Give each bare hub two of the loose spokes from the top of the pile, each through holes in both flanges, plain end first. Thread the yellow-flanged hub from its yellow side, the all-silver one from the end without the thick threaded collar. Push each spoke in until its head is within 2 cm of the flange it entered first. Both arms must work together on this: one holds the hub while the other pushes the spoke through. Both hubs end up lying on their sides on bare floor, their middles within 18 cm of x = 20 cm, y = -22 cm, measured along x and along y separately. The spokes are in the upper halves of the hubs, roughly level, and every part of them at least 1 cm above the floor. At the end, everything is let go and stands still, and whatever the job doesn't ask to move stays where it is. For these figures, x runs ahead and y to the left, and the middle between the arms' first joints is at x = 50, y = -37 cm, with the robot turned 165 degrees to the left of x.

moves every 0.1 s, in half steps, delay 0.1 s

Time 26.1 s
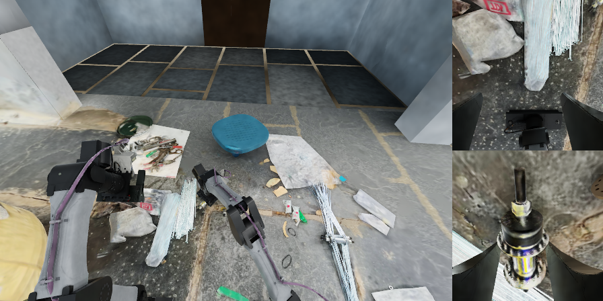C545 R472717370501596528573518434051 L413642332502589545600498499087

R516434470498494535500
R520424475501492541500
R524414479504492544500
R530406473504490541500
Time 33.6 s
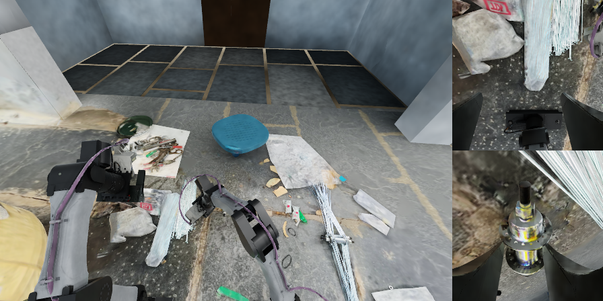C545 R472715369470592526430460559044 L413642332502589545600498499087

hold
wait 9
R500502500499498499460
R500500500499498499460
R500500500497498500476
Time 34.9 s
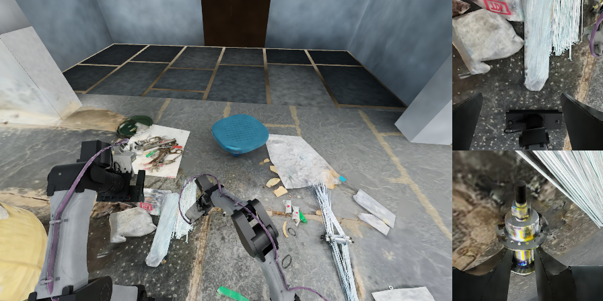C545 R471715370470591527430460559023 L413642332502589545600498499087

R503502497499500499478
R503500497499500499478
R504502496497500500478
R504502496
R504502496
R504502496
R504502496
R503502497
R503500497
R503500497
R503502497
hold
R503500497
R503502497
R503502497
R503500497
R503502497
R503500497
R503502497
R503502497
R503502497
R503500497
R503500497
hold
R504470496503500503490
R510440493503500506490
R511414492506502509490
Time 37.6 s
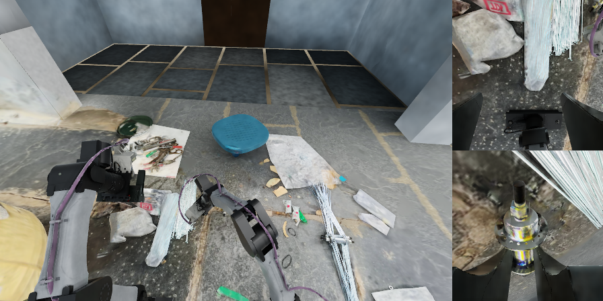C545 R471715370470592526429460558023 L413642332502589545600498499087

R517388489518502521490
R520366494532504533490
R530364490538506538490
R537376489535508538490
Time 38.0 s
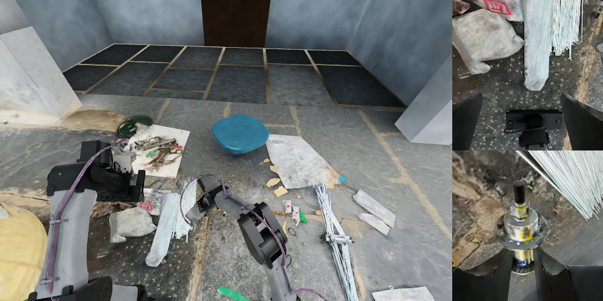C545 R472705366461587530432451555023 L413642332502589545600498499087

R541400482531508537490 L514512523500500500460
R543416478530508535490 L530526547500500500460
R533434482521508527490 L527528544499498501460
R533434482521508527490 L528540545494496500460
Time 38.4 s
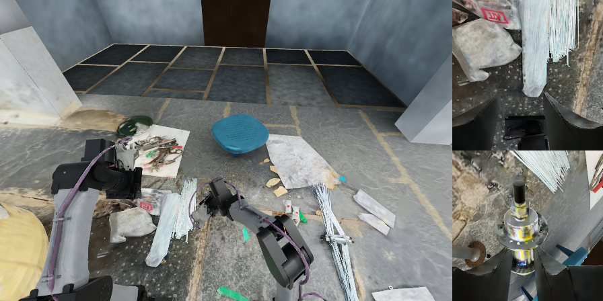C545 R477694364447572544444431546023 L415642336503588548600498497044

R533428485527508533490 L530542552496494501461
R533436485521506527490 L525534543497494500481
R537434483521506527490 L527542544496494501500
R535430482525506531490 L528542551499494501500
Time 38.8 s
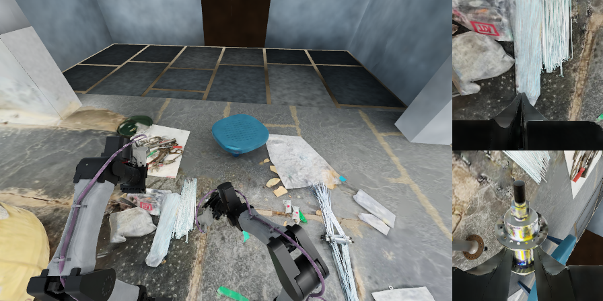C545 R480689361439560551454420539023 L420647344504588548600497497000

R531438483523506526490 L527538541497494503500
R534434480523506528490 L527546541496494501500
R538430476527508533490 L530546550500494503500
R537440480521508527490 L524538541500494503500
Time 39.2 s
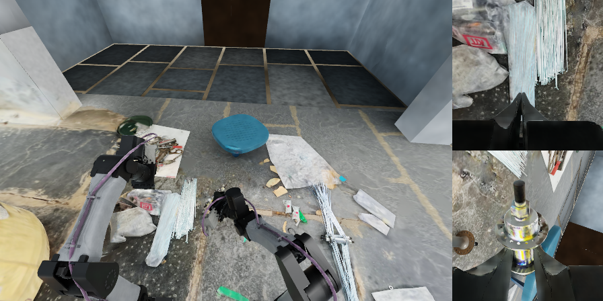C545 R483683359432545558466411530023 L425652352503587550600497498000

R541436476521506527490 L527546541497494503500
R545430472525506531490 L528550551500492503500
R541436473521506527490 L524544541500494503500
R540428472520506526490 L523552537497494503500
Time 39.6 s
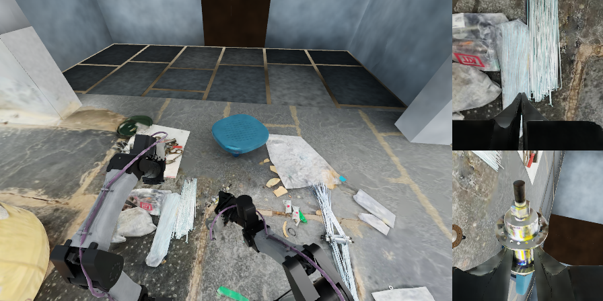C545 R489677356429529564479404520023 L430657360503585552600497499000

R544416470521506527490 L525550543500492503500
R544418473521506524490 L524546538500494503500
R531436483517506517490 L527558538499494504500
R520462489510504510490 L528562545503492506500
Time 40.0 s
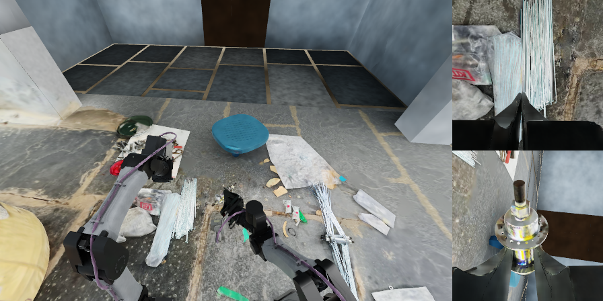C545 R493668353427516566489401512023 L434663367502584554600497500000

R516476490504504507490 L524552535501494504500
R516476493506504506490 L521560533499492504500
R517474494507506507490 L522564540504492504500
R517472494507506507490 L518556533501492504500
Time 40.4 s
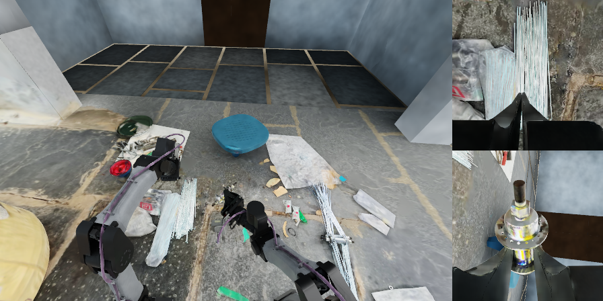C545 R493667352426516566490401512023 L439669374501581558600497502000

R517474494507506507490 L518566521499494504500
R518474496507506507490 L515564524501492504500
R518474496508506506490 L514564523501494504500
R518474496508506506490 L508554511497494506500
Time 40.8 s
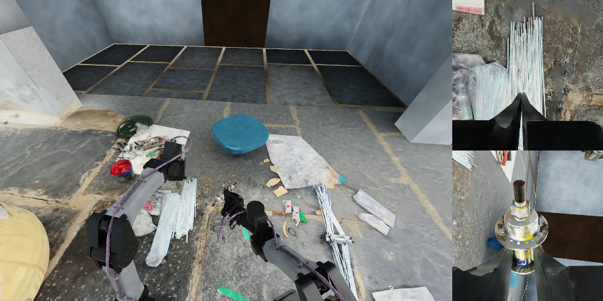C545 R493667352426516565490401512023 L442676380500579561600497503000

R517474494508506506490 L504550504497494506500
R517474494508506506490 L504544504499496504500
R517474494507506504490 L504544504
R517472494508506506490 L503544503
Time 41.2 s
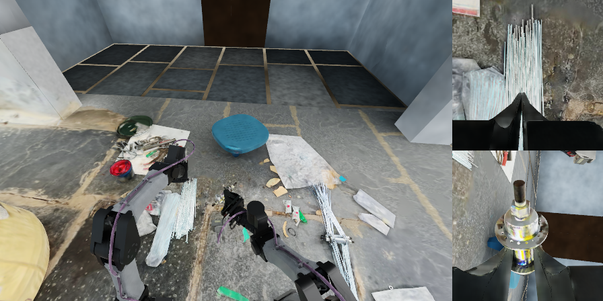C545 R493667352426516565490401512023 L443681382499578562600498505000

R517472494508506506490 L504542501497496503500
R517472494508506506490 L503540500
R517472494508506506490 L503540500
R517472494508506506490 L503538500497498506500
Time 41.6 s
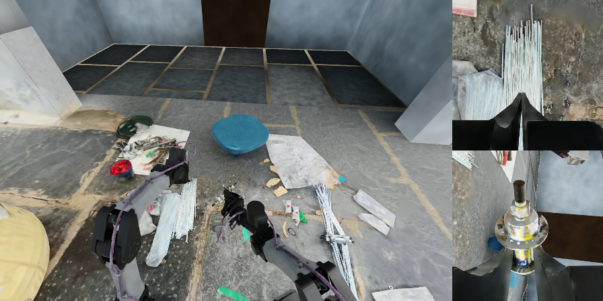C545 R493667352426516565490401512023 L444685382499578563600497505000

R517472494508506506490 L503536500497498506500
R514474497507506504490 L503530497496498504500
R511484500504506504490 L500524497
R508494503 L500522497
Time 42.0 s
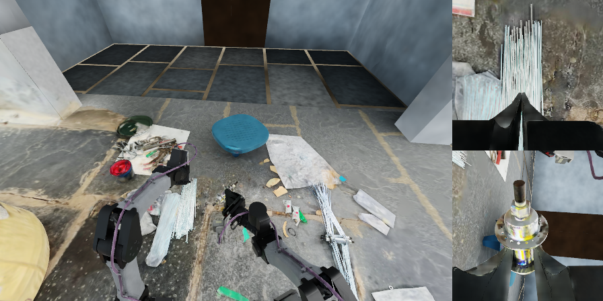C545 R494664351426512566492401509023 L444687383499578563600498505000

R507500504 L500522497
R506500503 L500522497
R506500503 L500522497
R506500503 L501520496
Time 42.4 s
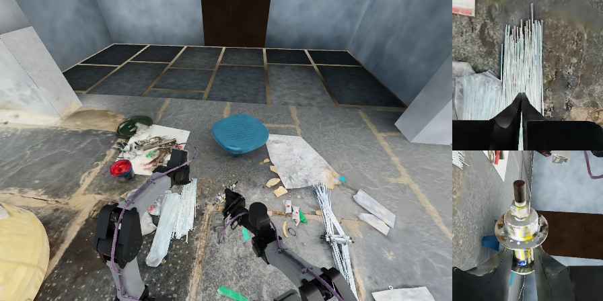C545 R494664351426512566493401509023 L444688383498578562600498505000

R506500503 L501510499
R506500503
R506500503
R504500501
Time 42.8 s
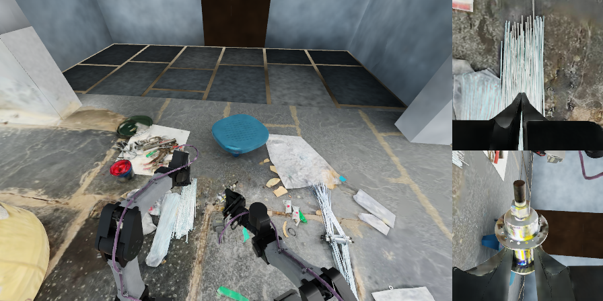C545 R495664351427511567493401509023 L444690382497579561600499506000

hold
hold
hold
L511516523492500500500
L522534543484498499500
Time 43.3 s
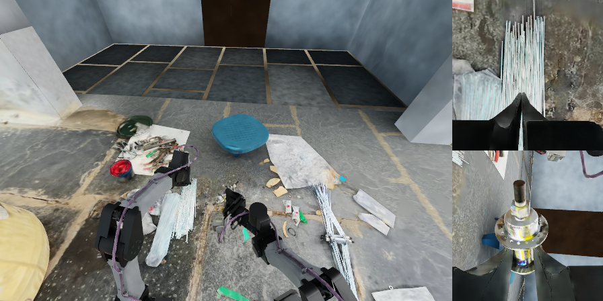C545 R495664351427512567493401509023 L444690382497580560600500506000

L527534552484498499500
L527522550479498496500
L525506548475498494500
L527506552473498490500
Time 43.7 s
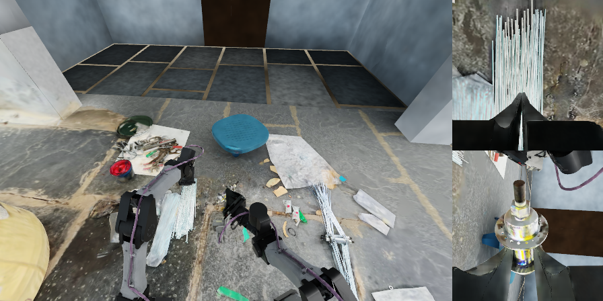C545 R495664351427512568493401509023 L447700387493589545600504507000

L524514544475498489500
L517510534484498487500
L511508525497498489500
L508502517504498490500
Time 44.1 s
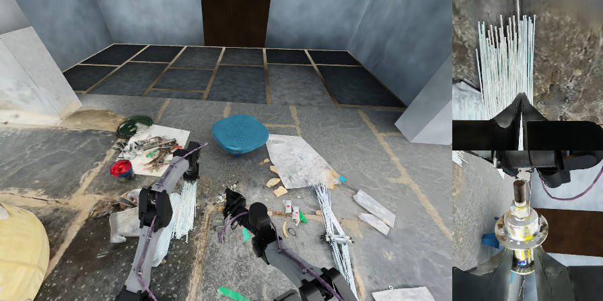C545 R495664351427511568493401509023 L450705392494595529600504507000

L504498513506498492500
L500500506501500493500
L497506497
L497508497
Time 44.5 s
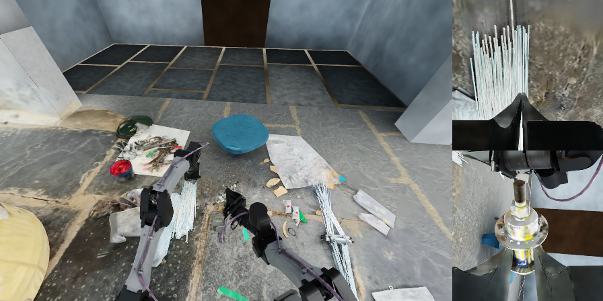C545 R495664351427511568493401509023 L451706394496595531600502508000

L497512497
L496512496
L496504499
L496496499
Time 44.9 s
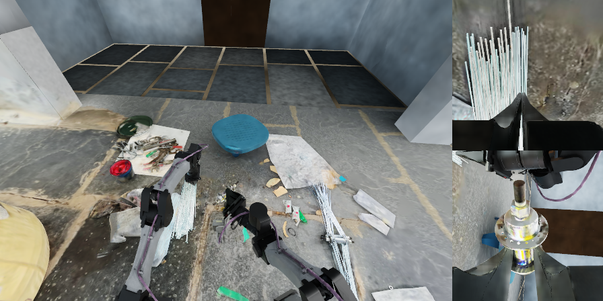C545 R495664351427511568493401509023 L451710394496595531600502508000

L497490500
L497486500
L496486501
L496486501
L497486500
L496486501
L496486501
L496486501
L496486501
L497486500
L496486501
L496486501
L497486500
L496486501
L496486501
L496486501
L496486501
L496486501
L497486500
L497486500
L496486501
L496486501
L496486501
L496486501
L496490501503498497514
L492494503504498501508
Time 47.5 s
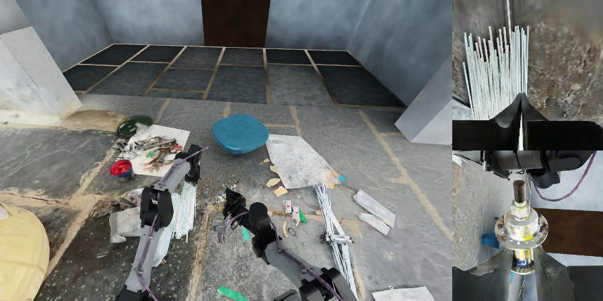C545 R495664351427511568493401509023 L451711393496595530600502508001

L489496500503498503510
L484492501504498507500
L486486503504498504500
L486482503
